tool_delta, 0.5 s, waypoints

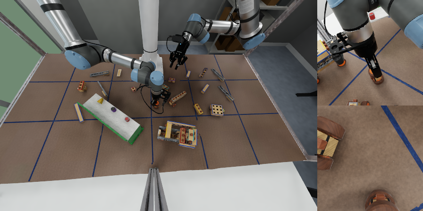R 13 729 367, 0 100 0, -46 0 -89, 62. L 135 527 559, -36 67 -65, -69 28 67, 46. Camera 809, 4 91 42, 100 -5 0

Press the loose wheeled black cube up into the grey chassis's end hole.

R493506455500500500501 L476480543493481500498
